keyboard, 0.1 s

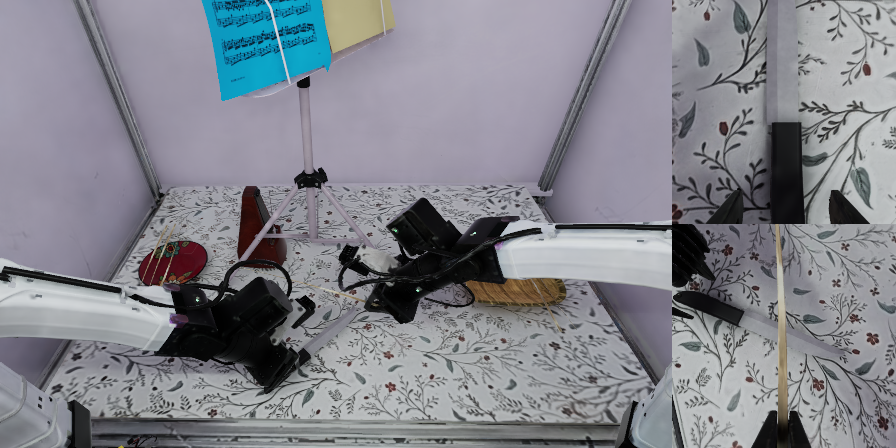R 55 538 413, -57 80 20, 38 4 92, 4. L -103 614 357, 35 88 33, 69 -1 -72, 51. Camera 663, -1 65 76, 100 2 0

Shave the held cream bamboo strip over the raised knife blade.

R> x4 L> d2 f4 w2
